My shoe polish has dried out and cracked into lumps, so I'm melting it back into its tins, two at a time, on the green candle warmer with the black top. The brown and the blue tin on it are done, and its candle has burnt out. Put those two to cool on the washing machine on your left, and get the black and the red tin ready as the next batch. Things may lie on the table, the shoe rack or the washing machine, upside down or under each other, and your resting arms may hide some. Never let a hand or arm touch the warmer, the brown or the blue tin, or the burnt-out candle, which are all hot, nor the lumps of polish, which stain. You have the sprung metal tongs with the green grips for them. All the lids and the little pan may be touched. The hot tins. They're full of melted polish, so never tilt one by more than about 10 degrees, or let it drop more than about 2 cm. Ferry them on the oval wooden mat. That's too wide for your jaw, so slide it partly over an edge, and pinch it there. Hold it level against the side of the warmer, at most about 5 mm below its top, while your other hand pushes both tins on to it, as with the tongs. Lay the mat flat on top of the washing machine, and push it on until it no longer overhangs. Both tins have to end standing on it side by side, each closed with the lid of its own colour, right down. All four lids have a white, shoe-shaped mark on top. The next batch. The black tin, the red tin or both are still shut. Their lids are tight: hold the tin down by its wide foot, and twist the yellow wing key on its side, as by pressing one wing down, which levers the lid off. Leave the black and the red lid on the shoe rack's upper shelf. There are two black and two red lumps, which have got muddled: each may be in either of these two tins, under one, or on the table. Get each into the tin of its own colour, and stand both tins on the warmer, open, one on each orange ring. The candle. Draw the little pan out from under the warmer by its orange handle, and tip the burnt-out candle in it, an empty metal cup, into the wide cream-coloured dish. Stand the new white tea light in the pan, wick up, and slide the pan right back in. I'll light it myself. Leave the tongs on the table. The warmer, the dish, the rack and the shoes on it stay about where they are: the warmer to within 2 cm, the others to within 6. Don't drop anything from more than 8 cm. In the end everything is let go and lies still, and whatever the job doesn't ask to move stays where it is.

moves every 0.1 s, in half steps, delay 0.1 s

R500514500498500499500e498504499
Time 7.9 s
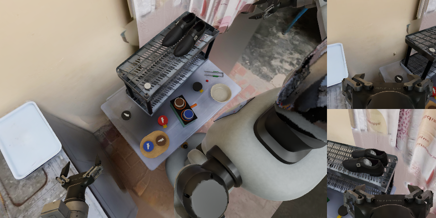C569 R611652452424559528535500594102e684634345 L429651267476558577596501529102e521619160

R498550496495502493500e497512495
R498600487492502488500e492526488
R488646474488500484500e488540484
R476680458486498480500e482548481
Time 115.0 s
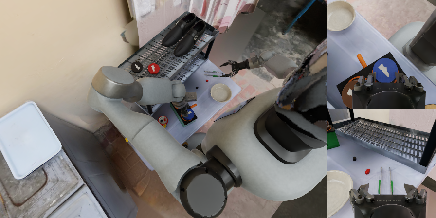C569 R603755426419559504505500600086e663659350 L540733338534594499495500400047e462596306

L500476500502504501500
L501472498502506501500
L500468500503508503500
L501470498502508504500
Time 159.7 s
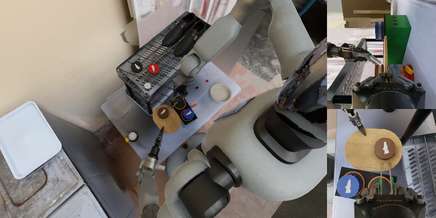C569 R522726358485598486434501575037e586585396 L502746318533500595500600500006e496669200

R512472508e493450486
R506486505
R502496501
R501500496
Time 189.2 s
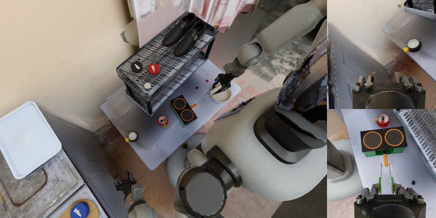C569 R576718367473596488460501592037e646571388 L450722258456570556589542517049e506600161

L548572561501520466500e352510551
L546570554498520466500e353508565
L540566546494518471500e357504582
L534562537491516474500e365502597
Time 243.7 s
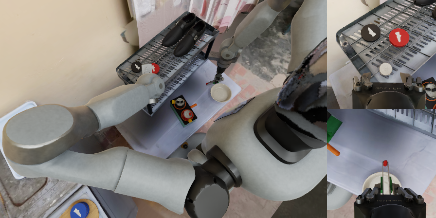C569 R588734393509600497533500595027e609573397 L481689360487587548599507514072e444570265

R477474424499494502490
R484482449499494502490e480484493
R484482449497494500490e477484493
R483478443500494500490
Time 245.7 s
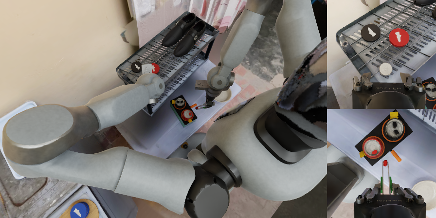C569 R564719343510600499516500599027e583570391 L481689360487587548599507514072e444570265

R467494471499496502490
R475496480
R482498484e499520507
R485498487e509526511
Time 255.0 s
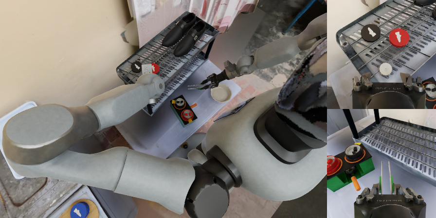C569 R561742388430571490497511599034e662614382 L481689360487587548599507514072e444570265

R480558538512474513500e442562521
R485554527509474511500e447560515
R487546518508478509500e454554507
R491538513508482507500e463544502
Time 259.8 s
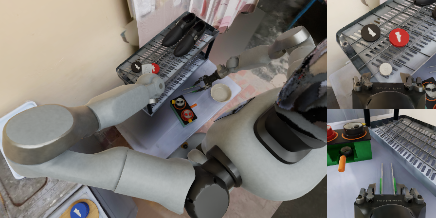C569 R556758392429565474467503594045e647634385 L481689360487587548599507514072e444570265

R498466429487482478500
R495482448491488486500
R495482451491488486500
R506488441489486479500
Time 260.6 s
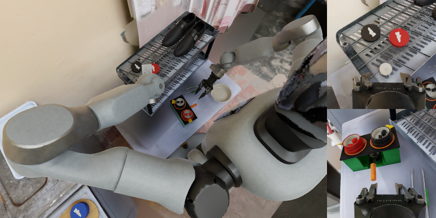C569 R558752372454576454455526586043e647626388 L481689360487587548599507514072e444570265

R492490469494492492500
R496492475495494493500
R493492483497496497500
R495492485497496497500
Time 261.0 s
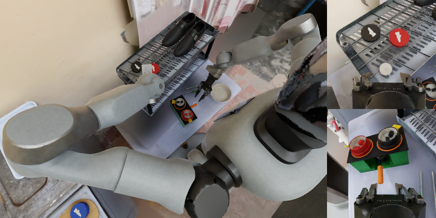C569 R558751367460576449453530583043e645626390 L481689360487587548599507514072e444570265

R496494483497496495500
R493494481497496495500
R492492482497496495500
R495494488
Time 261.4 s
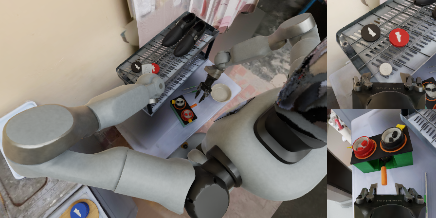C569 R558751364465577447453534581043e644626390 L481689360487587548599507514072e444570265

R492496493
R495498496
R495498496
R497498497
R497498497
R497498497
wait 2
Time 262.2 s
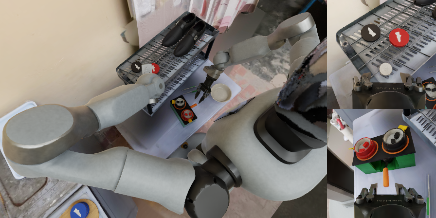C569 R557750364465577447452535581043e643626390 L481689360487587548599507514072e444570265

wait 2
R494510495
R489520488
R489526479
R492526482
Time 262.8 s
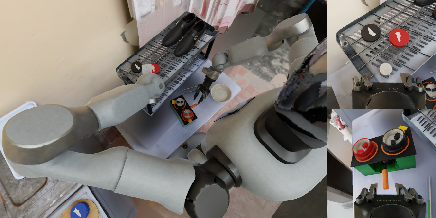C569 R555753362465577447452534581043e641627391 L481689360487587548599507514072e444570265

R493524483
R494520489
R498512493
R498512496
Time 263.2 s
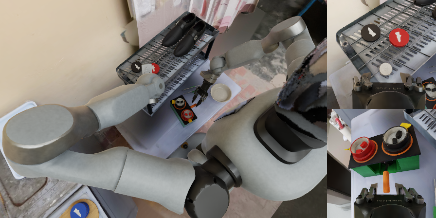C569 R553756359465577447452534581043e638630391 L481689360487587548599507514072e444570265

R498514493
R498514490
R497514492
R497512495
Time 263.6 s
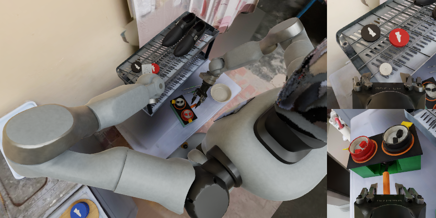C569 R552758358465577447452534581043e637631391 L481689360487587548599507514072e444570265

R500506497500500500460
R503504500500500500460
R503502500500500500469
R504502501500500500485
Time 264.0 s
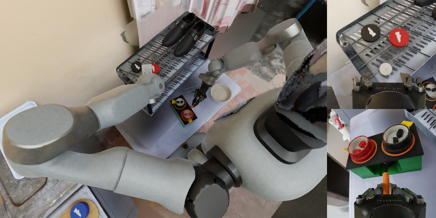C569 R552759357465577447452534581017e637632390 L481689360487587548599507514072e444570265

R504502501500500500484
R503502500500500500484
R503502500
R504502501
R504502501
R503502500
R503502500
R504502501
R504502501
R503502500
R503502500
R504502501
R504502501
R503502500
R503502500
R510500504
R516498509
R531498516
R538498523
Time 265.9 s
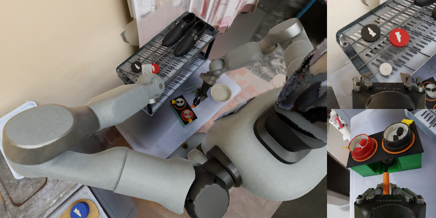C569 R554758358465577446452535581017e638631390 L481689360487587548599507514072e444570265

R549502532
R555502535
R558502537
R556502536
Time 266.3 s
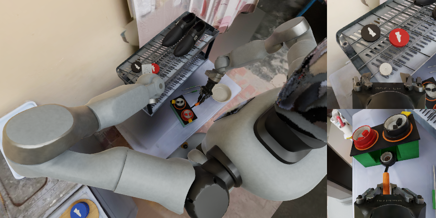C569 R564758364465577446452535581017e643629389 L481689360487587548599507514072e444570265

R556502536
R552500535
R537502524
R527476518
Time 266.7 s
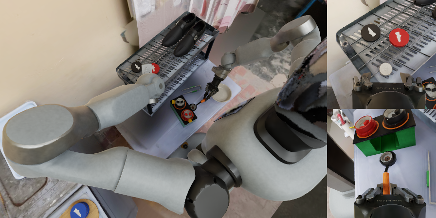C569 R572758369465577446452535581017e647626388 L481689360487587548599507514072e444570265

R525450514
R517450515
R508462507
R502480501
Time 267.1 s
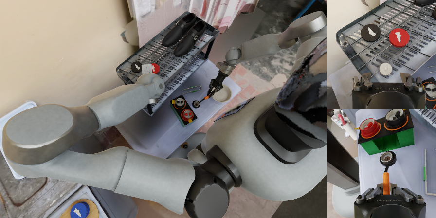C569 R577750372465577446452535581017e652621387 L481689360487587548599507514072e444570265

R500492503
hold
hold
R506496508502498501490e503496500
R523492525508494499490e510484498
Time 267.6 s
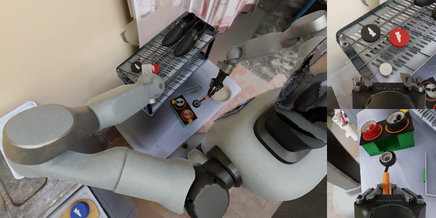C569 R577749372465577446452534581017e654619387 L481689360487587548599507514072e444570265

R547484549515492498490e520466496
R567474569521488497490e532452491
R583466584528486495490e541444483
R594458587531486495490e551438473
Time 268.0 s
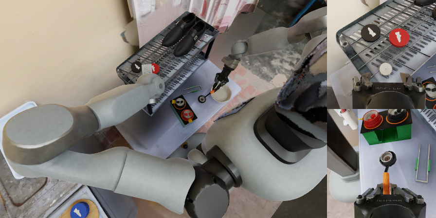C569 R590745385472585456445523580017e659611384 L481689360487587548599507514072e444570265

R603452583531484495490e560442462
R605452574530484497490e566450449
R599454560528486498490e568464437
R588462542525486498490e569480430
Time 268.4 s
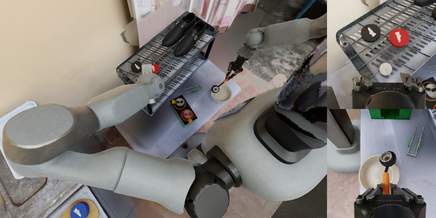C569 R612735401480594473436508576017e671602375 L481689360487587548599507514072e444570265

R570472524523486501490e565500426
R547484510520486504490e556516427
R530496497517486505490e549530429
R504504490515484508490e540548434
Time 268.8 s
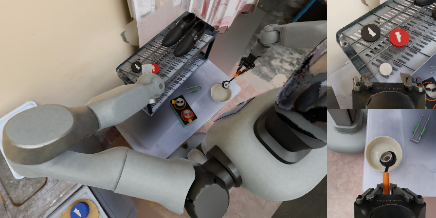C569 R625732404482597486428497569017e683604361 L481689360487587548599507514072e444570265

R478508489514484512490e529554443
R468510488511486512490e518552455
R465510488508490509490e510548464
R467506492506492508490e505538476
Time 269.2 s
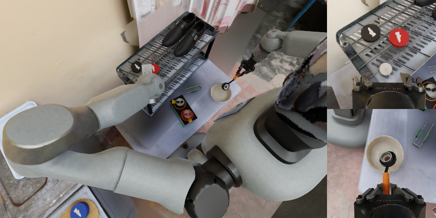C569 R621734403477597492422486561017e687612352 L481689360487587548599507514072e444570265

R476504495503494505490e502524486
R490502496e500510494
hold
hold
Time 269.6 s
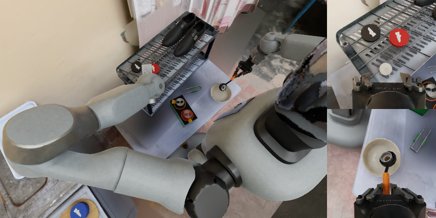C569 R618735402475597493421484558017e688617348 L481689360487587548599507514072e444570265

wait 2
R502504494509500502490
R504506490517500505490
R501510477525502508490
R501508477530500511490
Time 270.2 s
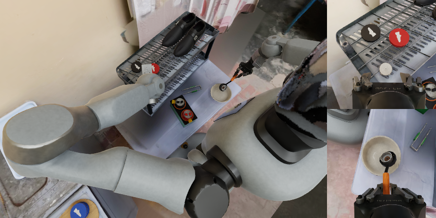C569 R619736402473596505421474555017e691620338 L481689360487587548599507514072e444570265

R501510469532500512490
R502508470533502511490
R504510469532502512490
R504510471532502512490
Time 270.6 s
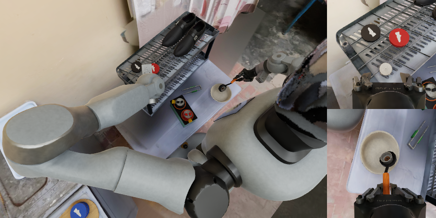C569 R619737398465589529423455545017e693624316 L481689360487587548599507514072e444570265

R508512470532502509490
R505512467532502509490
R505512470530502511490
R507514471530502511490
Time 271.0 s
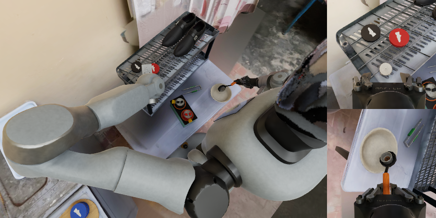C569 R619738394459576550427439532017e692626298 L481689360487587548599507514072e444570265

R514518472532502509490
R512522471530502508490
R512524474530502508490
R509520481529502509490
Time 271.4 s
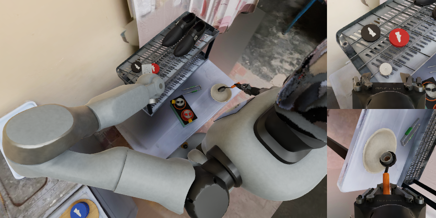C569 R621739390454558567432428515017e688629287 L481689360487587548599507514072e444570265

R510518485517502505490
R509516489514502505490
R504510493519500506490
R508518485520502504490
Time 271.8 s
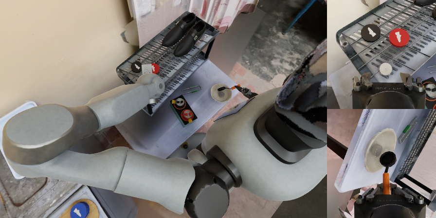C569 R621741388452547574435424506017e684634282 L481689360487587548599507514072e444570265

R506514490513502503490
R506514490513502503490
R504508493520500504490
R504514490510500504490
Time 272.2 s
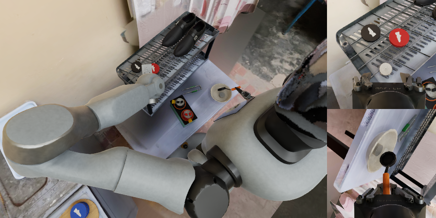C569 R622742385450533580438422494017e680640279 L481689360487587548599507514072e444570265

R505512497
hold
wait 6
R500488500
R500476500
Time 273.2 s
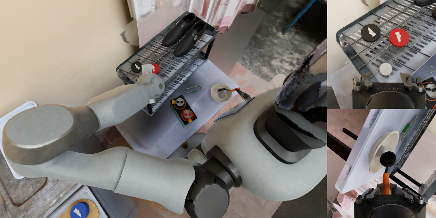C569 R623743385451533581438421494017e679640278 L481689360487587548599507514072e444570265

R497446497497500500490
R494422498494502500490
R483420501482504503490
R472434502470506503490
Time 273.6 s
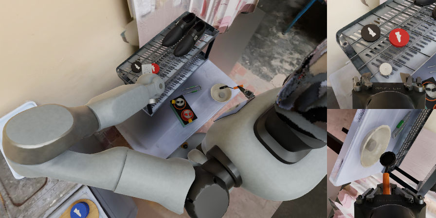C569 R623733385453539579438421502017e683631277 L481689360487587548599507514072e444570265

R463442505469506505490
R462452504468508506490
R463458505466508505490
R463456505466508505490
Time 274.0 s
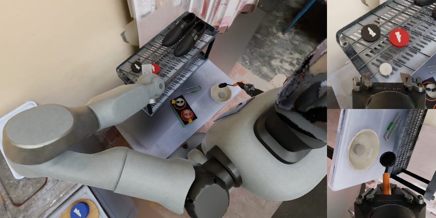C569 R617725386457557570442423527017e688620279 L481689360487587548599507514072e444570265

R463456505466508505490
R463458505466506505490
R465458507468506506490
R467458508469508505490
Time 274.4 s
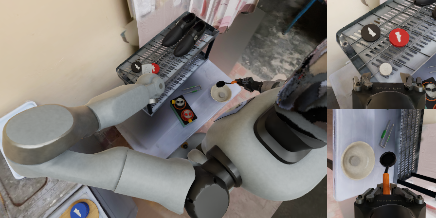C569 R612718387459572556448431551017e691617285 L481689360487587548599507514072e444570265

R473466506473506503490
R475468510480504504490
R486482507492502501490
R493490505
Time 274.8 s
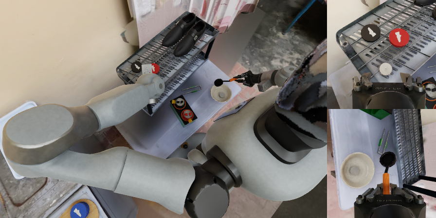C569 R608713387459579546452439563017e692617290 L481689360487587548599507514072e444570265

hold
hold
hold
R498502496497500500490e502500504
R495506493493500502490e504496514
